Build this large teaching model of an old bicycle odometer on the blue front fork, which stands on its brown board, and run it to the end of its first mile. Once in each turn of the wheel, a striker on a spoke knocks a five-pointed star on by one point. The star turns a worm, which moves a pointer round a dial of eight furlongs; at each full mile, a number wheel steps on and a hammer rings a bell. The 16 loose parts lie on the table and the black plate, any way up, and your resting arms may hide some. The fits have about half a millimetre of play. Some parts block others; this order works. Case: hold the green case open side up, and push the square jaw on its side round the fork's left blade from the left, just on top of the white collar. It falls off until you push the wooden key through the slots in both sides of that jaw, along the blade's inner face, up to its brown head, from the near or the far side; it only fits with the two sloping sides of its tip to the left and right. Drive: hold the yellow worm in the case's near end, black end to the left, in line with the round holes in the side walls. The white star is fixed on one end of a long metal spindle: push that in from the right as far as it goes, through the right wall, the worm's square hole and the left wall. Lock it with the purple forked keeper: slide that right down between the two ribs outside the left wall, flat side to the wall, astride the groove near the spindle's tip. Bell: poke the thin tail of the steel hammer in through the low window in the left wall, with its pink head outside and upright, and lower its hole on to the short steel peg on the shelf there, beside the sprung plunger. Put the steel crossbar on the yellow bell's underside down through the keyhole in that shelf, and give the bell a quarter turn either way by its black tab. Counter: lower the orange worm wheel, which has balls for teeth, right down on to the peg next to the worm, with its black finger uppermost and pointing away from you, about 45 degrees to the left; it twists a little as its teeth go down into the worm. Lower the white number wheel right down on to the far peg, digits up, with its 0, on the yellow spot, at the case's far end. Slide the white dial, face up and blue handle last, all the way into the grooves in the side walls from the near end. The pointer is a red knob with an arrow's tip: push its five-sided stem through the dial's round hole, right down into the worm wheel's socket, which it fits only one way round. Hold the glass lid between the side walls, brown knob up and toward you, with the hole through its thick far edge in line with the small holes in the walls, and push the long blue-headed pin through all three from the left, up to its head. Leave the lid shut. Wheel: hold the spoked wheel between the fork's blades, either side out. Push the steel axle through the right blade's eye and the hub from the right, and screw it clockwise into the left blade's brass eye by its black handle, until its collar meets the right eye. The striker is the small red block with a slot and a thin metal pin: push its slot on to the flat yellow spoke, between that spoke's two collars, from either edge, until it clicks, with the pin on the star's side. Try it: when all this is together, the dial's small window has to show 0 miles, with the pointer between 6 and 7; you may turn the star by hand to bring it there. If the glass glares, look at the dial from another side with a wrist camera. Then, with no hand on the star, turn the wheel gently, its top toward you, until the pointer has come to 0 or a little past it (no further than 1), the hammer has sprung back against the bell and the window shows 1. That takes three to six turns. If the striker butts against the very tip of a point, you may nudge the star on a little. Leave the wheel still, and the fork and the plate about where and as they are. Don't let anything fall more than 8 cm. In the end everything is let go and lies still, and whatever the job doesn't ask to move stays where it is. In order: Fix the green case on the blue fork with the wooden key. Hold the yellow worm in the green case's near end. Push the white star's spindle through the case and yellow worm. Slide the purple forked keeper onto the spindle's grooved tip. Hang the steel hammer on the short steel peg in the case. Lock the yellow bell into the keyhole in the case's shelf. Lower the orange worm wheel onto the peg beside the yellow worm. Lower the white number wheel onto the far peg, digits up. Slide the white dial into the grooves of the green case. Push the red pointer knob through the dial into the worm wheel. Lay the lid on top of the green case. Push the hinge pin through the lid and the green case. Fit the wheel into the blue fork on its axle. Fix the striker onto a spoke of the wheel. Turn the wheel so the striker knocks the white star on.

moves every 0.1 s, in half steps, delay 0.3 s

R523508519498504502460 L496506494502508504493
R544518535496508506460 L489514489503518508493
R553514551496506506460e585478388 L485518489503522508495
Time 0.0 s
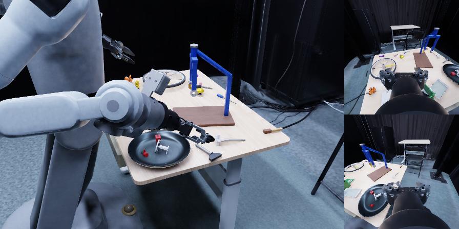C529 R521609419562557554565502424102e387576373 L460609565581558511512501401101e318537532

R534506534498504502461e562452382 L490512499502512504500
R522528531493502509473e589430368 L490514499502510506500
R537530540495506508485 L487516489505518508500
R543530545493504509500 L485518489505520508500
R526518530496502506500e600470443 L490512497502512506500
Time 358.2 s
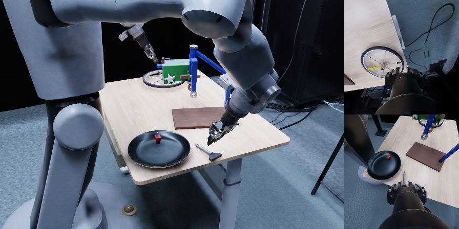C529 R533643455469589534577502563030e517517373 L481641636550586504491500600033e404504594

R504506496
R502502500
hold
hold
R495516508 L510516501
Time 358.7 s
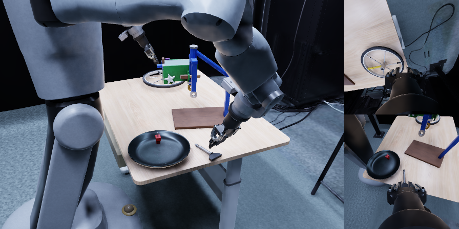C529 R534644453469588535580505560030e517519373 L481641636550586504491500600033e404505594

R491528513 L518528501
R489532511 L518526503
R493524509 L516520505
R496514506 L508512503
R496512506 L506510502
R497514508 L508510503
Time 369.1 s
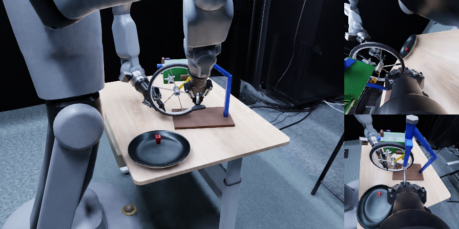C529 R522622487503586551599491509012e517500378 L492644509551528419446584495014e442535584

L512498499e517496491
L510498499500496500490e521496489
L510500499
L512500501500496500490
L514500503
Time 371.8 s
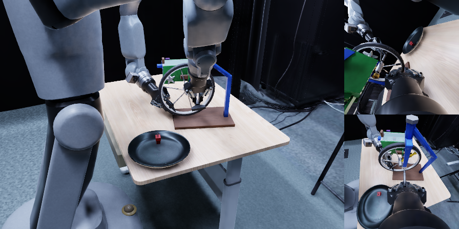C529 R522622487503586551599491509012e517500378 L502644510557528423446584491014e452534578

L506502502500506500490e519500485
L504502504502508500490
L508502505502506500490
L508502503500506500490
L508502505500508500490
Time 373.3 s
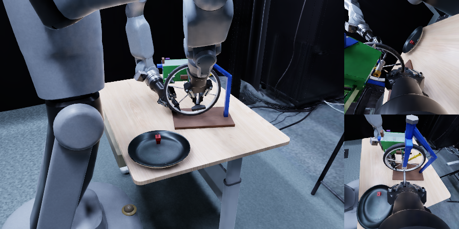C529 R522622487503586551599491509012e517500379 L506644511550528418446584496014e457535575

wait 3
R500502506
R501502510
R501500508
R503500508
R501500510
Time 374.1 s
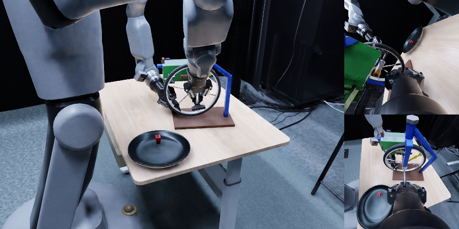C529 R522622487503586551599491509012e518500379 L506644511550528418446584496014e457535574

R501502508
R501502508
R503502510
R503500508
R503500510
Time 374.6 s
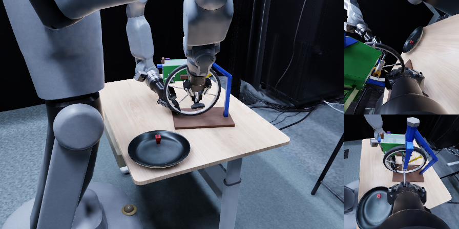C529 R522622490503586552599491509012e518500381 L507644511550528418446584496014e457535574

R501498512
R501498510e505492516
R501498510e505492516
R501498512
R501498510
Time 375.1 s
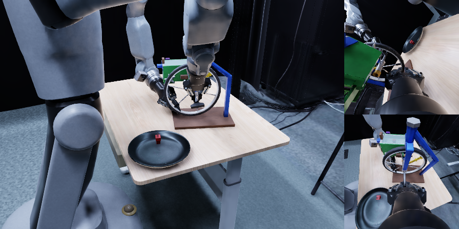C529 R522622492503586551599491509012e519501383 L507644511550528418446584496014e457535574

R501498512
R501498514
R501498512
R501498512
R501498514
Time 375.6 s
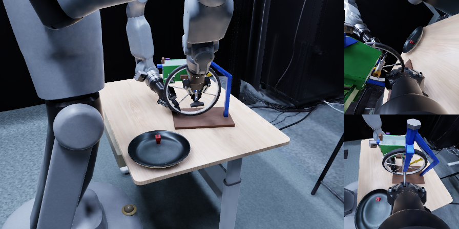C529 R522622494503586551599491509012e520500386 L507644511550528418446584496014e457535574

R501498512
R501498512
R501498514
R501498512
R501498512
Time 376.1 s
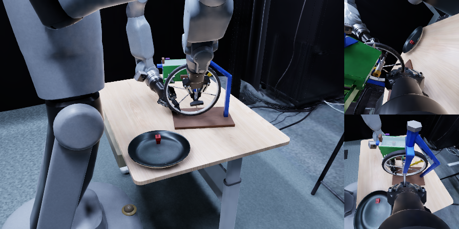C529 R521623496503586551599491509012e521500388 L507644511550528418446584496014e457535574

R499498514
R501498512
R501498512e503492516
R501498514e503492518
R501498510
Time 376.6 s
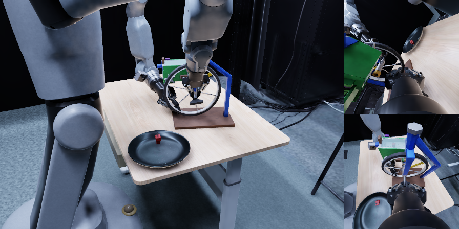C529 R521623498503586551599491509012e522500391 L507645511550528418446584496014e457535574

R501498510
R501496512
R501496512
R501498508
R500498506
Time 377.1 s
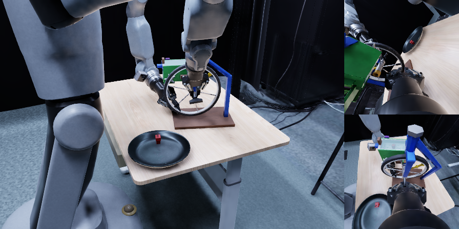C529 R521623500503586551599491509012e522499393 L507645511550528418446584496014e457535574

R500496506
R500496504
R500498504
R500498504
R500496504
R500496504
R500498504
R500498504
R500496504
R500496504
R500498504
R500498504
R500496504
R500496504
R500498504
R500498504
R500496504
R500496504
R500498504
R500498504
R500496504
R500496504
R500498504
R500498504500498498514
R500496504500498498513
R500498504500500500510
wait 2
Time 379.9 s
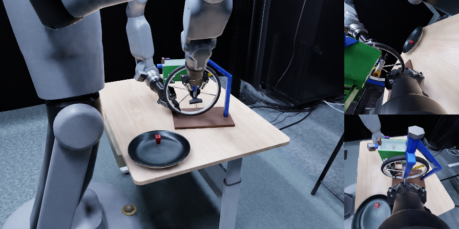C529 R521622502503586551599491509017e522499394 L507645511550528418446584496014e457535574

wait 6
R501472484
R500444466
R509432457516496497540
R515440455528494494540
R521454449532496498531
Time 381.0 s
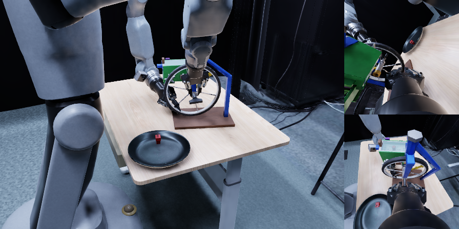C529 R521619500503586551599491509023e521498391 L507645511550528418446584496014e457535574

R519454457534492498512e440538382
R525462456534494496500e439548394
R523466460536494496500
R518482465534494496500
R514496471534494498500
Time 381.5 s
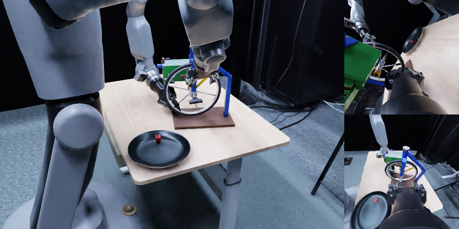C529 R526604489502570572598484513065e509500364 L507645511550528418446584496014e457535574

R505512478534494498500
R503528482532494496500
R493544490532494498500
R488556499532494498500e532572528
R482564503530494496500e528588528
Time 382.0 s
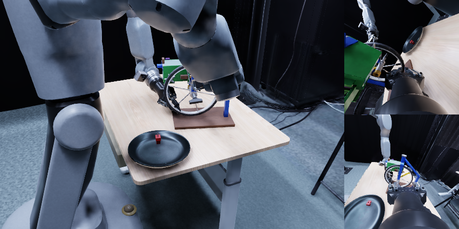C529 R529600483499542591596475513065e501511352 L507645511550528418446584496014e457535574

R484560503524496498500
R486550505518496499500
R496526500512500499500e456592473
R500520496510502499500e444590474
R496520500512498499500
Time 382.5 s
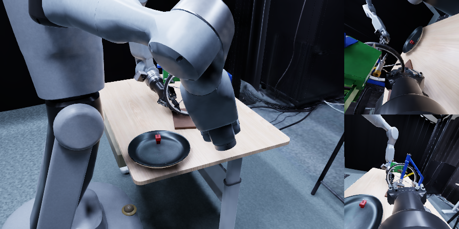C529 R525612485493516599594468511065e505531357 L507645511550528418446584496014e457535574

R496524498512500501500
R498520500510500499500
R500516498506500500500
R500512498506500500500
R498510500506500498500
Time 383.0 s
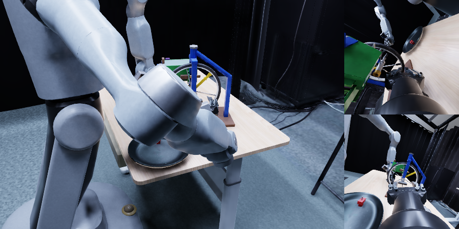C529 R523617485492506599594467510065e491555352 L507645511550528418446584496014e457535574

R496510500506500500500
R496510500506500500500
R500508500
hold
Re490510503
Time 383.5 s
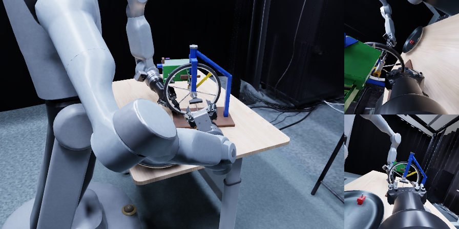C529 R522620486491501600593465509065e481569354 L507645511550528418446584496014e457535574

Re490510503
hold
hold
hold
R497500508499498508500
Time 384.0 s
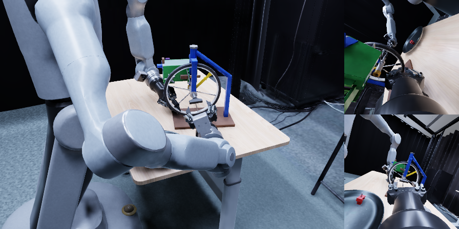C529 R523621486492499600593465507065e477573355 L507645511550528418446584496014e457535574

R497500518499498516500
R497498522501498516500
R497500520499500512500e483526515
R499500516499500510500e477528514
R499494508
R500496506500500504500
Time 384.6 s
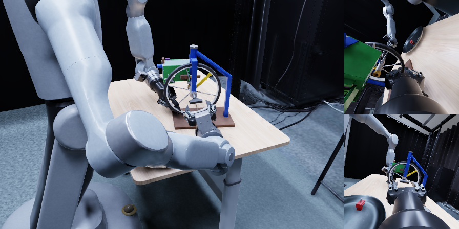C529 R522621489491499600596475509065e477575357 L507645511550528418446584496014e457535574

R501500508499500508500
R499498512501500508500e487520511
R497496514501498508500e483524515
R499498508500500506500
hold
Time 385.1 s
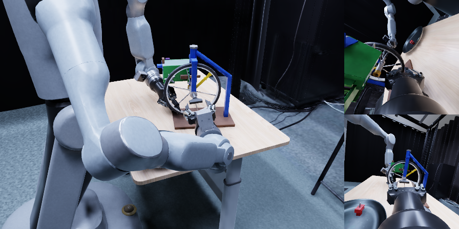C529 R522621492491499600598482509065e475578358 L507645511550528418446584496014e457535574

hold
R500498500500500500469
R502498500500500500469
R500498500500500500478
R500498500500500500487
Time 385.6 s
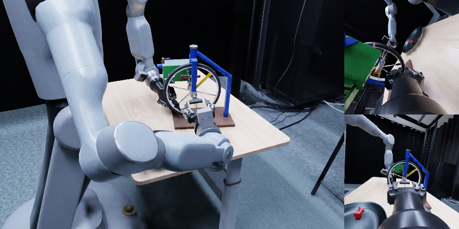C529 R522621493491499600598485509061e473581360 L507645511550528418446584496014e457535574

R500498500500500500487
R500498500500500500487
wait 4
R500498504503500484490
R501498508504500468490
R501498510504500464490
R501498510504500464490e471530518
R500500500500500500490
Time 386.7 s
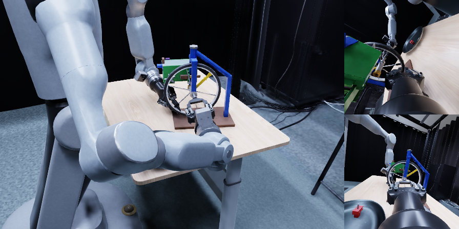C529 R522621493491500600597477509048e472582360 L507645511550528418446584496014e457535574

R500500500500500500490
R500500502499498488490
R500500502
hold
hold
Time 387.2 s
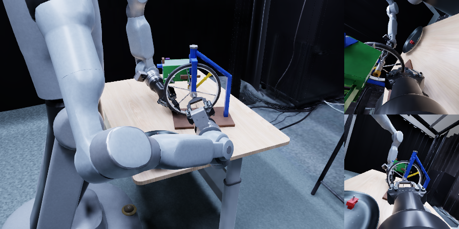C529 R521621494490500599591461509048e469585362 L507645511550528418446584496014e457535574

R498500504501500492490
R499500508503500486490
R501500508503500486490
R501500508503502488490e479522517
R501500510503502488490e473526520
R500500500500500500490
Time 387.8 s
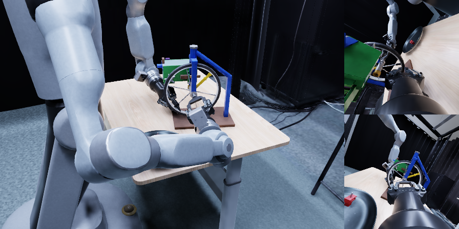C529 R521621495490500599588454509048e469586363 L507645511550528418446584496014e457535574

R500500500500500500490
hold
hold
hold
hold
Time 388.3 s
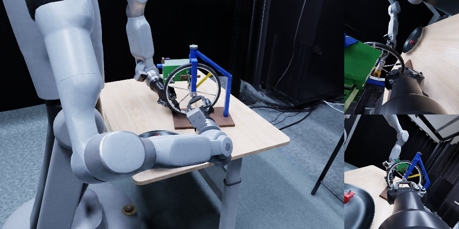C529 R521621496490500599585448508048e466588365 L507645511550528418446584496014e457535574

R500500500502500494490
R500498504501502488490
R500498506501502492490
R502498506
R504500506e491512515
R503500508e489514517
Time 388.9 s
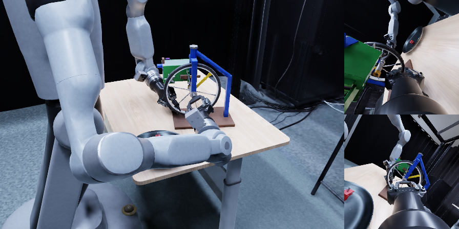C529 R521621496491500600582444508048e465589366 L507645511550528418446584496014e457535574

R502500506
R502502504
R502502502
R500502500
hold
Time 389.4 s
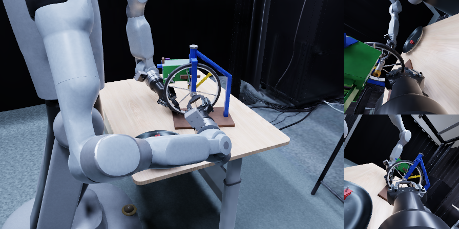C529 R521621497490499600582443507048e463591368 L507645511550528418446584496014e457535574

R500500500e487510509
R500498502e485512511
R502498504
R502500506
R502500506
R502500504
hold
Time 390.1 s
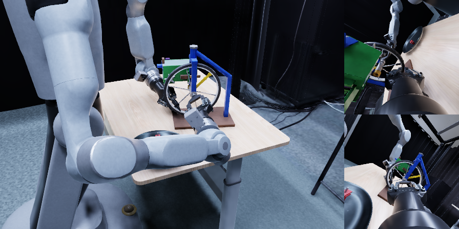C529 R521621498491499600582443507048e461593369 L507645511550528418446584496014e457535574

hold
hold
hold
hold
R500500500
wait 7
R502498500
R502498502
hold
R504498502
R504498502
R504500502e493510513
R504500500e491510513
R504502500
R502502500
hold
R502500500
hold
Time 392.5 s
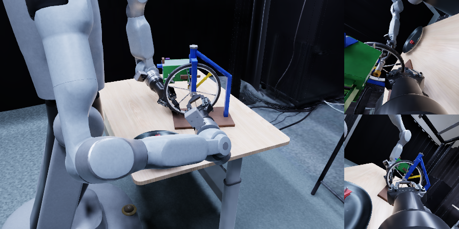C529 R521621498490499600582443508048e460594371 L507645511550528418446584496014e457535574

Re489510511
R502500502e489512515
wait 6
R500500500
hold
hold
hold
hold
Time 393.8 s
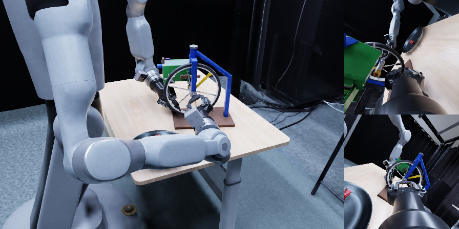C529 R521621498491499600582443507048e458595372 L507645511550528418446584496014e457535574

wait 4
R502500502
R502500502498500524490
R502500502495500548490
R502500500496498554490
R502500498496498554490e497506508
R502500498493500553490e491508511
R502500500495502552490
R502500500496500554490
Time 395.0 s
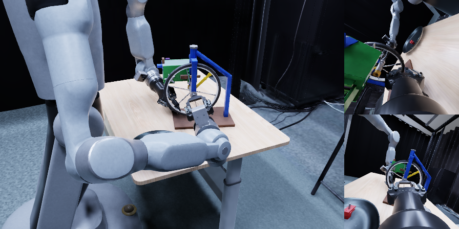C529 R521621498490499600596474509048e460594371 L507645511550528418446584496014e457535574

R502500500496500554490
R502500500495500552490
R500500500495500552490
R500500500496500554490
R500500500496500554490
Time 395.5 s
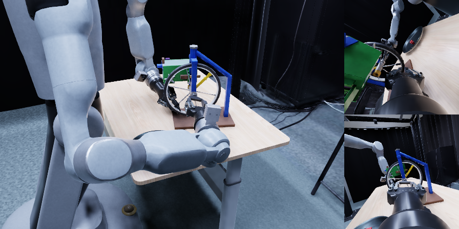C529 R521621498491499600596526509048e459595372 L507645511550528418446584496014e457535574

R500500500496500554490
R500500500495500552490
R500500502495500552490e494506506
R500500502496500554490
R500500502496500554490
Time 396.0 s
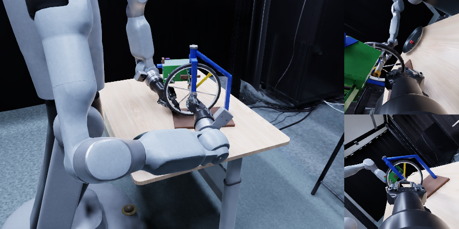C529 R521621498492500600570571506048e458595372 L507645511550528418446584496014e457535574

R500500500495500552490
R500500500495500552490e574438437
R498500498495498552490
R496500502495498550490
R496500506495498552490e586432472
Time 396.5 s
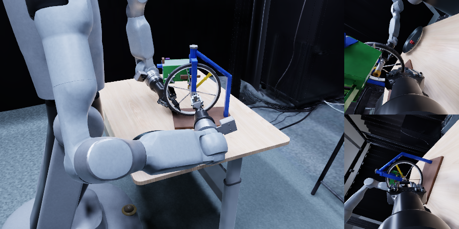C529 R521622498493499600525597503048e461593370 L507645511550528418446584496014e457535574

R497498508493498553490e589428482
R496498506493498551490
R498498504498498526490
R498498502e524482502
Re512492501
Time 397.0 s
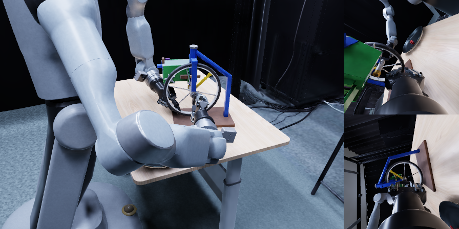C529 R521622499493500600473596498048e481576361 L506645511550528418446584496014e457535574

R498498502
R500500500
hold
hold
hold
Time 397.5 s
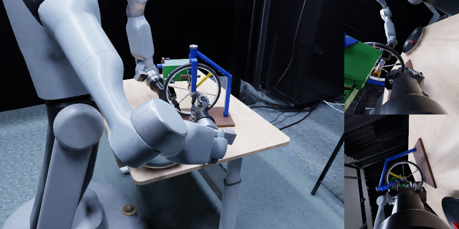C529 R521622499492500600467594497048e487572361 L507645511550528418446584496014e457535574

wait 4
R500500500500500500514
R500500500500500500513
R500500500500500500510
hold
hold
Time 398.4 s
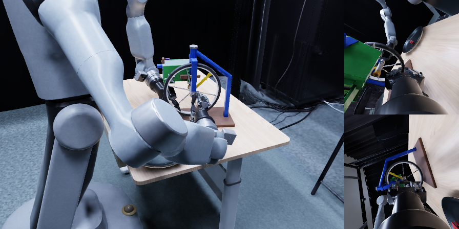C529 R521622499492500600467594497054e487572361 L507645511550528418446584496014e457535574

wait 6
R504498470498500498500
R506496441
R505500458
R495486488495502484460
R490468501492504468460
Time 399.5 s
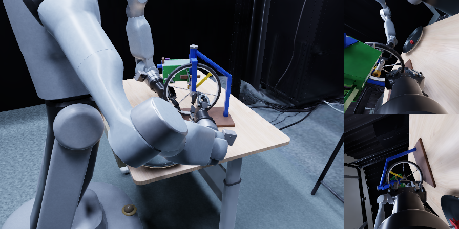C529 R521621495492500600467595497060e487569359 L507645511550528418446584496014e457535574

R490460501490504465460e502448466
R484462505490504465471e504452472
R482476507490502465483
R484488507490502465500
R488504507492504466500
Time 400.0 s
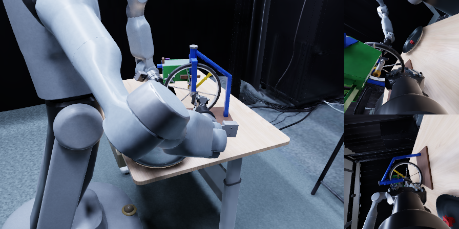C529 R521616491497509600489599491011e488559352 L507645511550528418446584496014e457535574

R488510505492504470500
R488514501493504482500
R492512501495502486500
R494514500495502486500
R494514500495502488500
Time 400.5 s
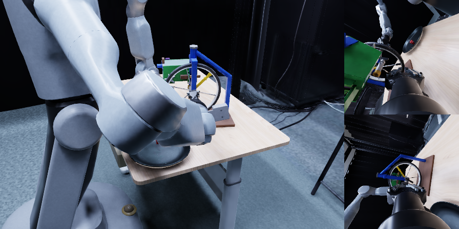C529 R519615493504517598519597482000e487555348 L507645511550528418446584496014e457535574

R492514501495502488500
R496514500495502488500
R496512500497502492500
R498506500
R496504500
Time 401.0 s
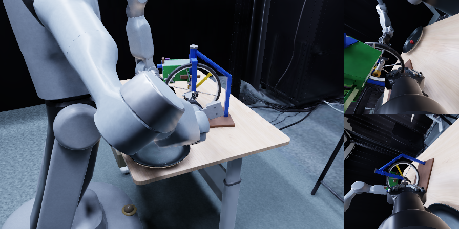C529 R518618493508520598531593478000e486554348 L507645511550528418446584496014e457535574

R498504500
R498504500
R498504500
R498504500
R498504500
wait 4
